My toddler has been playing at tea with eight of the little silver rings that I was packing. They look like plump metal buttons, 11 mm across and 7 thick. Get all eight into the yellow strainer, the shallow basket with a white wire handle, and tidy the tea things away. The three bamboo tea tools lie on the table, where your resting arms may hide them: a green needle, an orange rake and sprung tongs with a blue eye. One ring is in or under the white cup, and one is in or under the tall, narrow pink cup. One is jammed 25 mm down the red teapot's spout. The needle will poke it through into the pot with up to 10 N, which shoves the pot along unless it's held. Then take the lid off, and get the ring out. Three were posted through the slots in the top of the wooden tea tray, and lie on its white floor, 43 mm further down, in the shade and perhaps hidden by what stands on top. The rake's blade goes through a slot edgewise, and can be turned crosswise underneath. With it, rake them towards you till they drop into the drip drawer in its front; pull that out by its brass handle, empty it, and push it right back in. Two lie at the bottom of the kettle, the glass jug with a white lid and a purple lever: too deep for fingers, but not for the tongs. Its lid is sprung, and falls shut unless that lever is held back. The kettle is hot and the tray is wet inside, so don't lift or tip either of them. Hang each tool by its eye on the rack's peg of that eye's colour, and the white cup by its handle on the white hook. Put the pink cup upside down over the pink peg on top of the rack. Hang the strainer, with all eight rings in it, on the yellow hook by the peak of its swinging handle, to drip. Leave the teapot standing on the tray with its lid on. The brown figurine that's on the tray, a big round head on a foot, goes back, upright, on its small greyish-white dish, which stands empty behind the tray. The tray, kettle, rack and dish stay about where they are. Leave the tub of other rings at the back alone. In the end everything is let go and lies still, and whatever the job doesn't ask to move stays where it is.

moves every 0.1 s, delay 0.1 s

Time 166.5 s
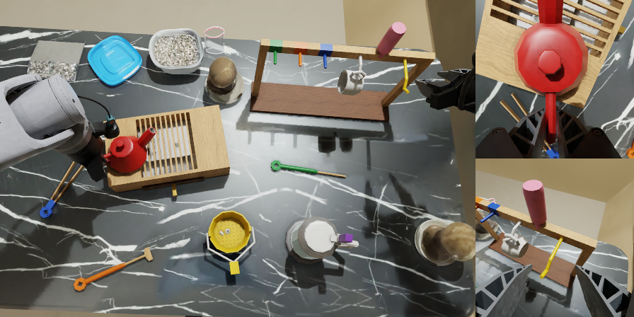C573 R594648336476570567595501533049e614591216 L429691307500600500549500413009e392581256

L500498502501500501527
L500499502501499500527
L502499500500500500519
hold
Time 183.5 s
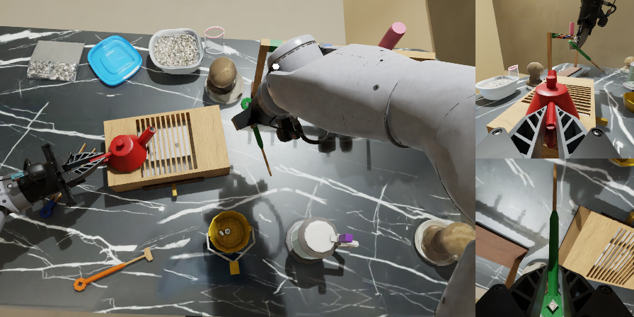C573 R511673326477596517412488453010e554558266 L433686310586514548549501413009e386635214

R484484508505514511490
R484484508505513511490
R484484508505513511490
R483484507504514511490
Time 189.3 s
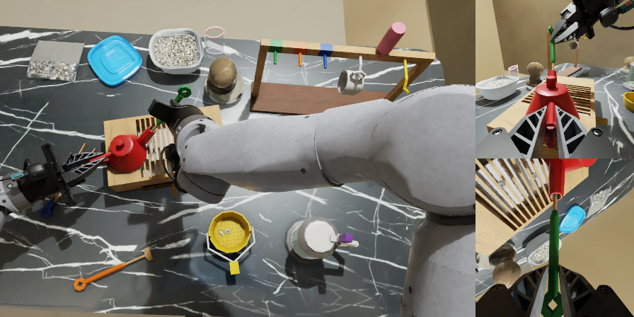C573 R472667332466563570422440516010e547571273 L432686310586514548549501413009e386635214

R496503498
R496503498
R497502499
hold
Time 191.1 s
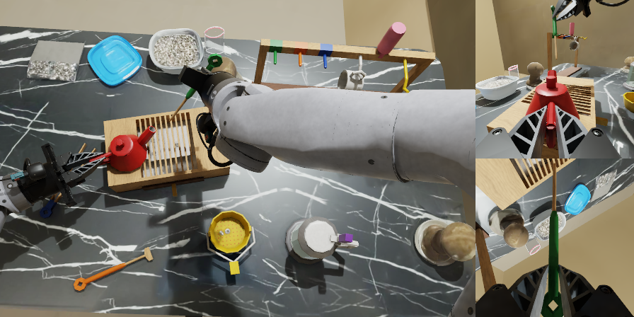C573 R489650339471565571417447514010e558557264 L433686310586514548549501413009e386635214

R523489504505501489490
R531492505506501484490
R534493507507501483490
R534495508508501483490
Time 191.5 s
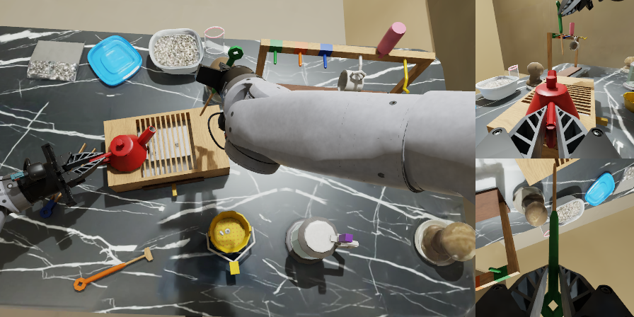C573 R498646340482564574409461512010e556550260 L433686310586514548549501413009e386635214

R534501508509501483490
R533504508510502484490
R530515507510502486490
R525523506508501488490
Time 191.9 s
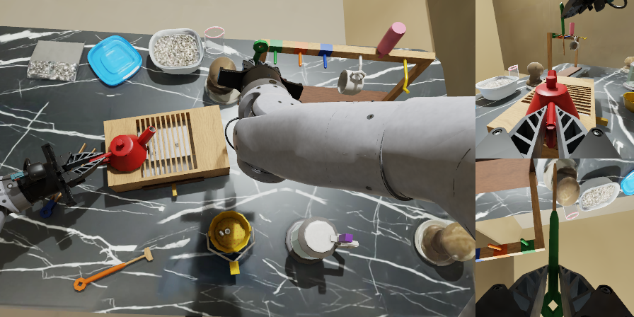C573 R513645344499555584402483510010e548548259 L433686310586514548549501413009e386635214

R518524501504501491490
R513519502504501493490
R511517503504501495490
R510518501503501496490
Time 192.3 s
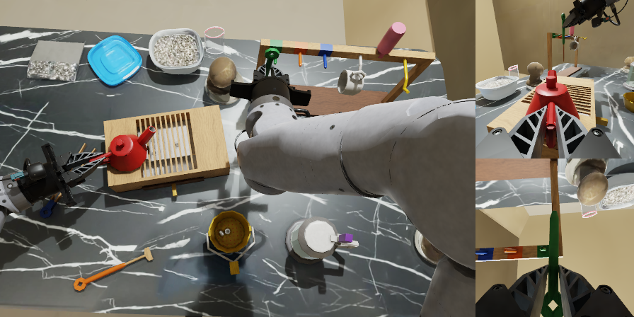C573 R519652345506548587401493510010e542553263 L433686310586514548549501413009e386635214

R508514501502501497490
R507511501501501497490
R506508502502501497490
R505507501
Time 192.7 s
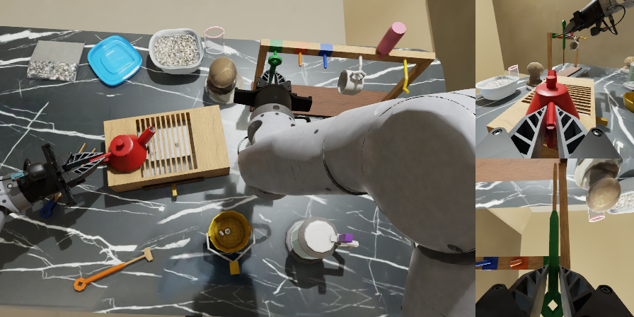C573 R522658346509545589401497511010e539558266 L433686310586514548549501413009e386635214

R505506500
R505505501501501498490
R505504502
R504505501501500499490
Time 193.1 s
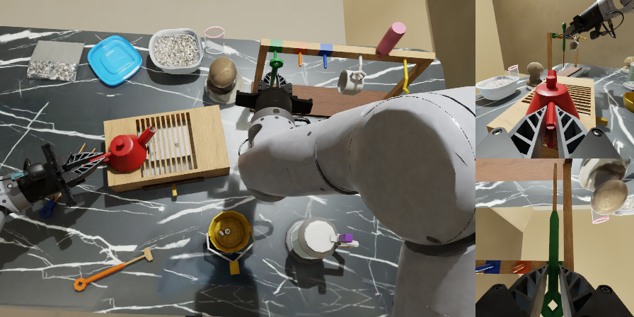C573 R523660346510544589401499512010e537560268 L433686310586514548549501413009e386635214

R504503501502500499490
R503502501
R502501501
R503500501
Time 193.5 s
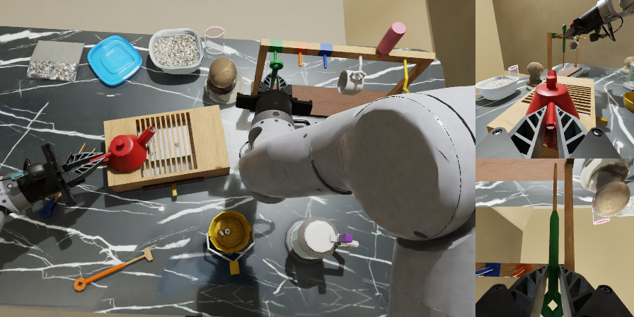C573 R523662346510542590401500511010e536561268 L433686310586514548549501413009e386635214

R503500500
R503500500
hold
hold
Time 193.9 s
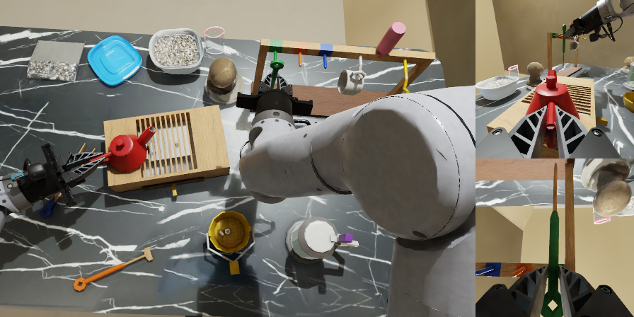C573 R524662346510542590401500512010e536562269 L433686310586514548549501413009e386635214

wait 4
R500505503
R499509506
R499510506
R498509504500498500490
R499507503
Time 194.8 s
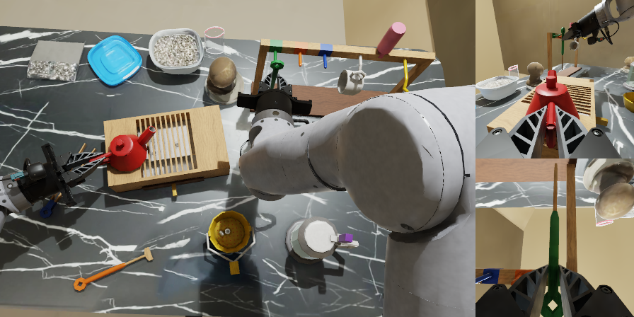C573 R524665348510542590401500511010e536565270 L433686310586514548549501413009e386635214

R500505503
R499504504
R499504504
R499505503
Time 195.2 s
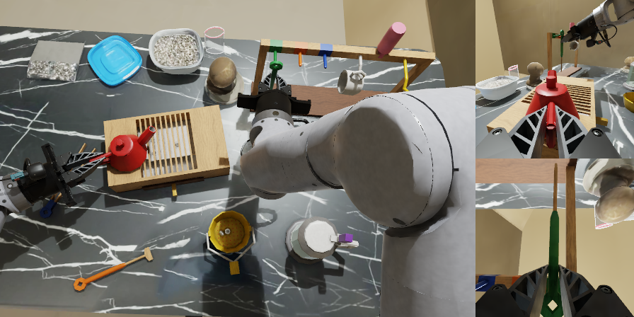C573 R524667349510542590401500511010e536567271 L433686310586514548549501413009e386635214

R499505502
R498503501
hold
hold
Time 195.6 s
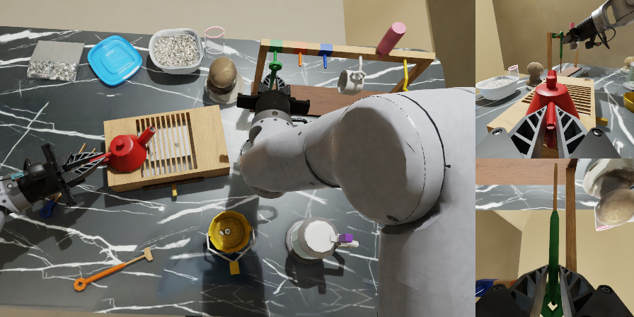C573 R524668350510542590401500511010e536568272 L433686310586514548549501413009e386635214

hold
R499500503
R498500504500499500490
R499499504
R500500504
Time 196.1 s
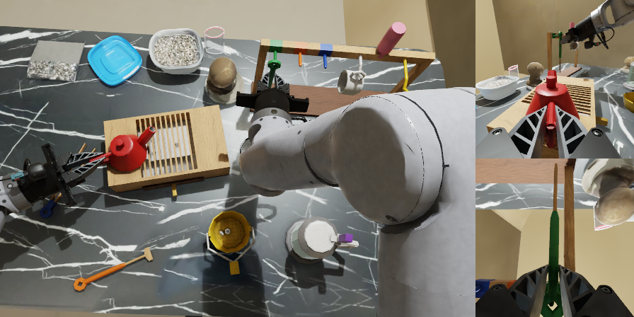C573 R523668351509542590400500510010e536568272 L433686310586514548549501413009e386635214

R500500505
R500500505
R500500504
R500500505
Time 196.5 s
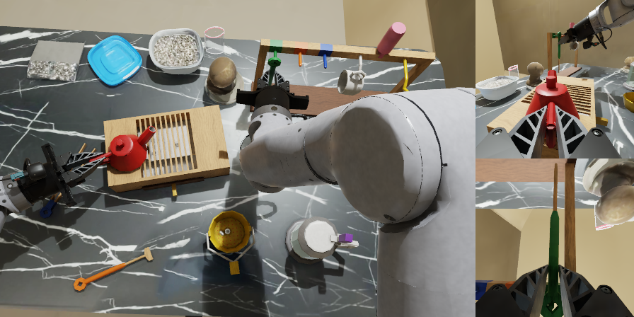C573 R523668352509542590400500510010e536569272 L433686310586514548549501413009e386635214

R500500505
R500500505
R500500506
R500500504
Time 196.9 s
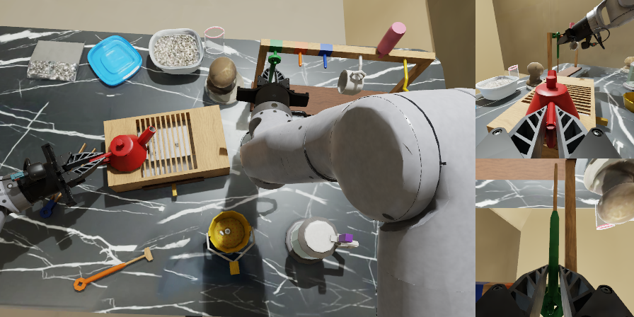C573 R524669354509542590400500510010e537570272 L433686310586514548549501413009e386635214

R500500504e506502502
R500500505e507502502
R500500506
R500500504
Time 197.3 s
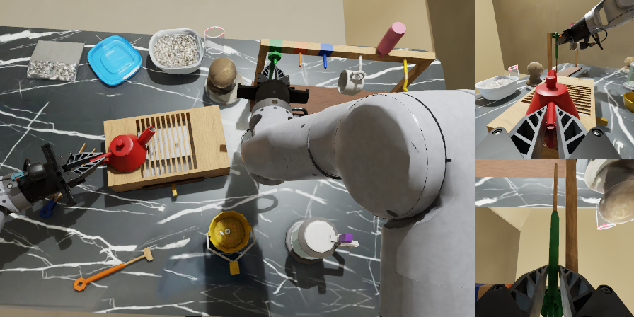C573 R524669356509542590400500510010e538570273 L433686310586514548549501413009e386635214

hold
hold
hold
hold
R499500500499500501515
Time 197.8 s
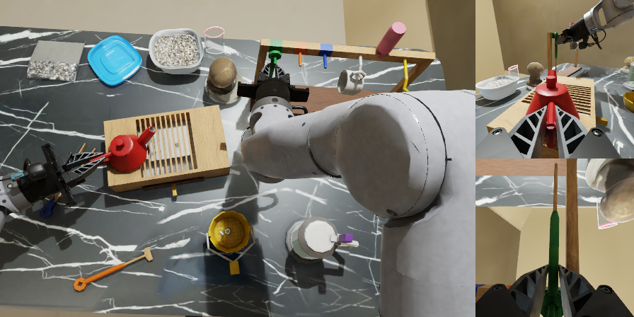C573 R524669356509542591400500510010e538571273 L433686310586514548549501413009e386635214

R499500500500500501515
R500499500500500500511
hold
hold
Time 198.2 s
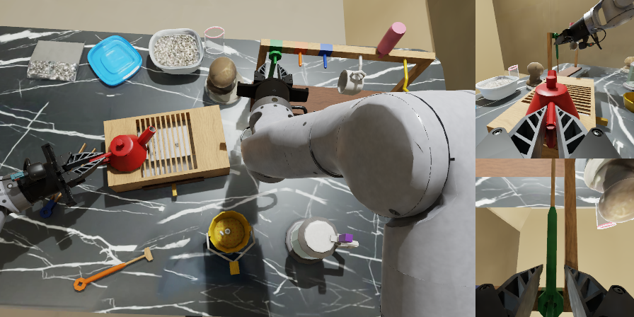C573 R524669356508542590400500510024e539571273 L433686310586514548549501413009e386635214

hold
hold
hold
hold
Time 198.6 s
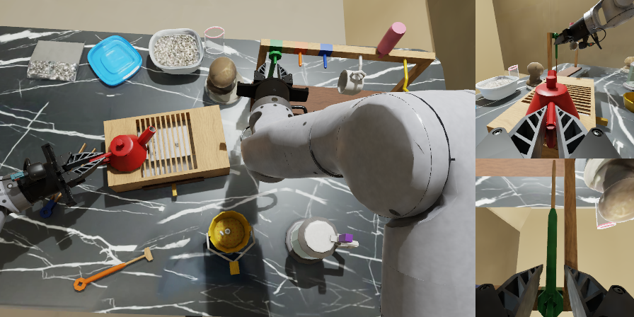C573 R523669356508542590400500509024e539571273 L433686310586514548549501413009e386635214

hold
hold
hold
hold
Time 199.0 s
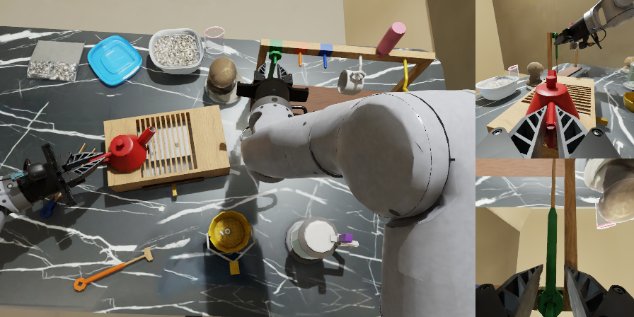C573 R523669356508542590400500509024e538570273 L433686310586514548549501413009e386635214

hold
R500500486
R498500471
R496501463
R496500477
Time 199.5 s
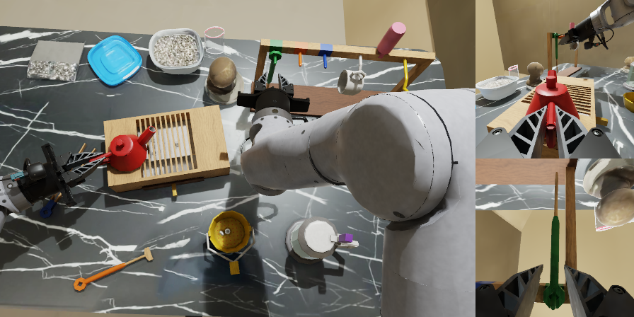C573 R523669349509542590401500510024e538569272 L433686310586514548549501413009e386635214

R489500482495503504516
R481499479492507508516
R473498482490509511508
R472499488489510512500
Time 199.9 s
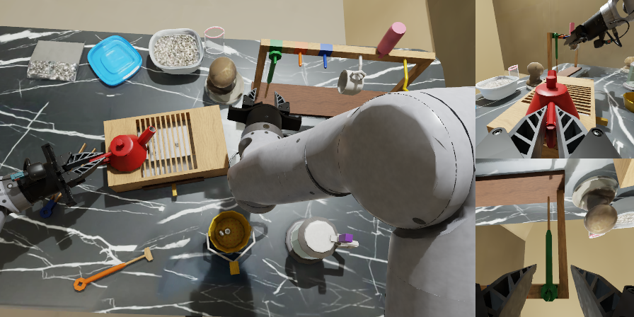C573 R518670340512550585402494517039e538566271 L433686310586514548549501413009e386635214

R471497493489510512500
R472498493489510512500
R472498493489510512500
R472499492488510512500
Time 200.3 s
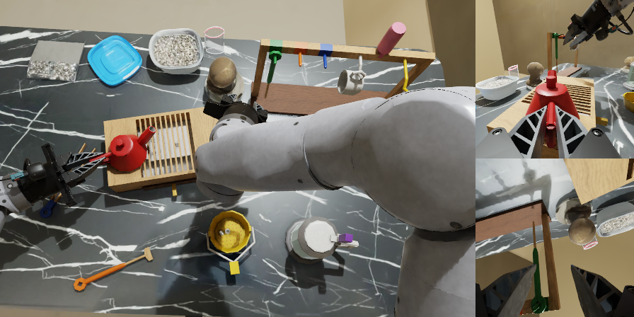C573 R507670335514566573408483534039e541565270 L433686310586514548549501413009e386635214

R472499492489510512500
R472499492489510512500
R473500491488510512500
R473500492488510512500
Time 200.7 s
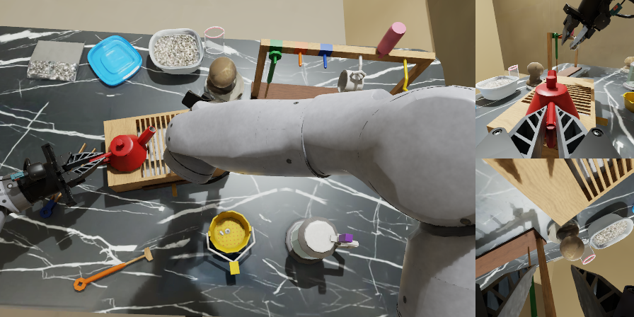C573 R496670331512580559417475551039e542567272 L433686310586514548549501413009e386635214

R473500492489511512500
R472500492489511512500
R472501491488510512500
R472501491488510512500
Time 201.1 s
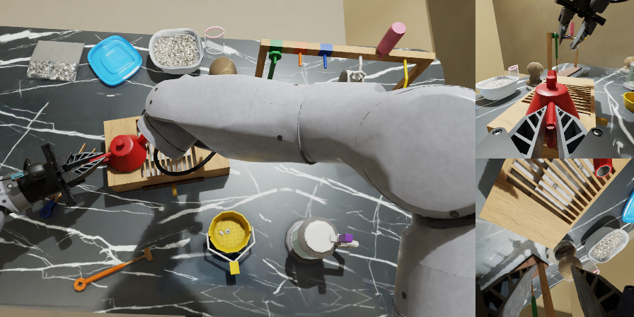C573 R485670328505590543431472567039e543572273 L433686310586514548549501413009e386635214

R473501491488510512500
R472501491488510511500
R473501491488511511500
R472501491488511512500
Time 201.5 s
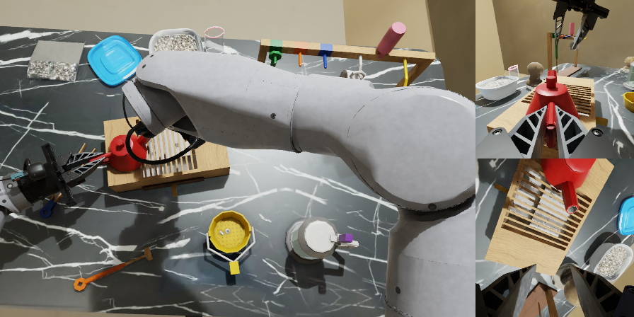C573 R474670324494596527447474581039e542578275 L433686310586514548549501413009e386635214

R473501491488511511500
R473501491488510511500
R472501490488510512500
R473501490487511511500
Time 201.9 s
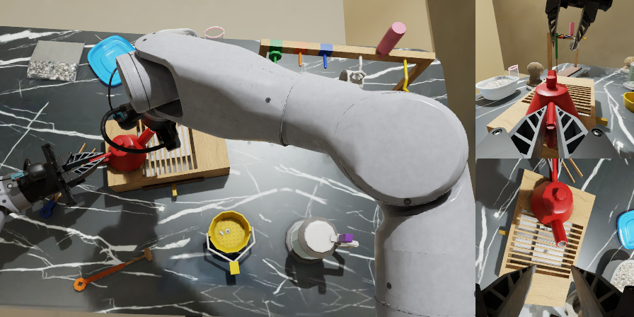C573 R463670320481597512464481591039e540584276 L433686310586514548549501413009e386635214

R485501495493507506500
R486501496494505506500
R483501494492506507500
R484501495492507507500
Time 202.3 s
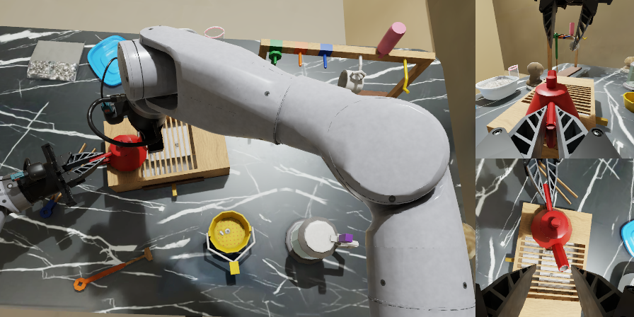C573 R455670317470595503475489596039e539589277 L433686310586514548549501413009e386635214

R491501497496504504500
R493501498497503503500
R492500498496504504500
R492500498496504504500
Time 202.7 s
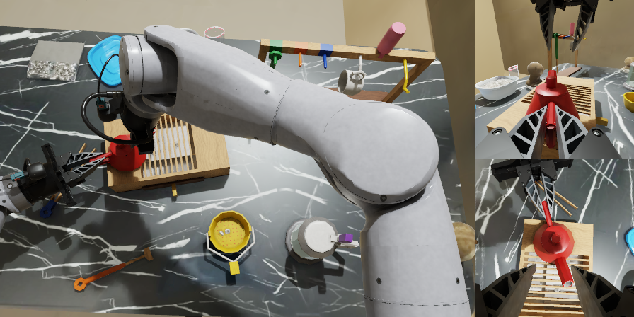C573 R451670316464593498481495598039e538593277 L433686310586514548549501413009e386635214

R494501498497503503500
R495501500498503502500
R495500500498503502500
R495500499498503502500
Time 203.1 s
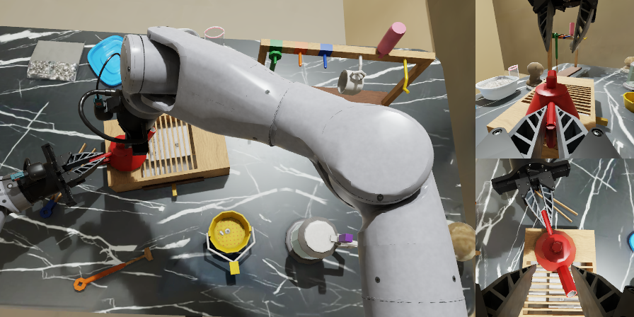C573 R448671315460592496485498599039e538595277 L433686310586514548549501413009e386635214

R495500499497502502500
R496501499498502502500
R498500500
hold
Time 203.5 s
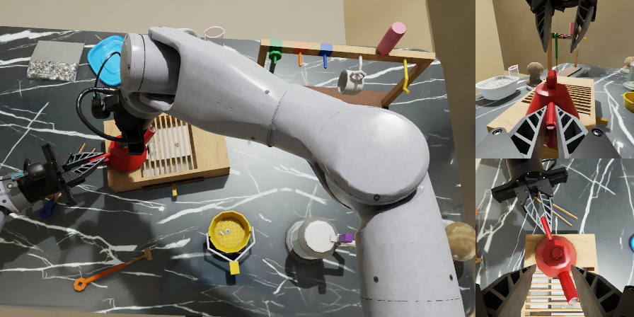C573 R446671314458590495487500599039e538597277 L433686310586514548549501413009e386635214

hold
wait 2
R496510502
R492517502499501499500
R492519501
